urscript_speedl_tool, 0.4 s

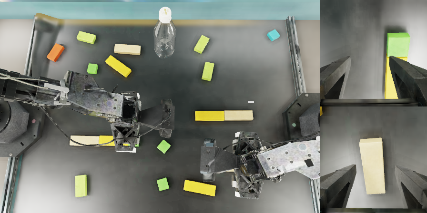R 203 654 19, 1 100 0, 9 0 100, 42. L -84 656 123, 5 100 0, -4 0 -100, 43. Camera 704, -1 96 27, 100 1 0

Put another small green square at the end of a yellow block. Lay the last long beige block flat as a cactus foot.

speedl(in_tool([0.107, 0.016, -0.004, -0.01, 0.00, 0.32]), a=5) # right
rq_move(89) # right
speedl(in_tool([-0.022, -0.145, -0.006, -0.01, 0.16, 0.02]), a=5) # left
rq_move(91) # left
